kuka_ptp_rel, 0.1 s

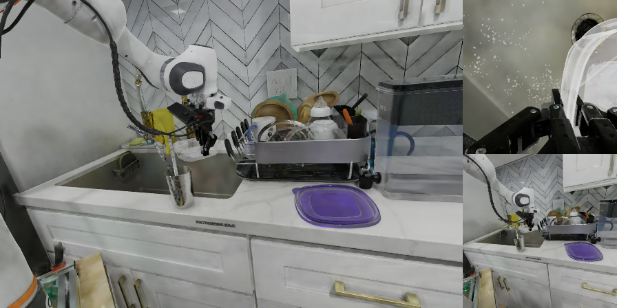R joints 11 6 7 -120 15 129 11, 540 219 309, -1 23 -97, 4 97 23, 14. Camera 184 -480 557, 53 78 -33, 80 -59 -11

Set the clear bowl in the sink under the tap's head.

PTP_REL {A1 0.34, A2 0.63, A3 0.35, A4 -1.34, A5 0.37, A6 2.09, A7 -0.01}
GRIP(0.0)
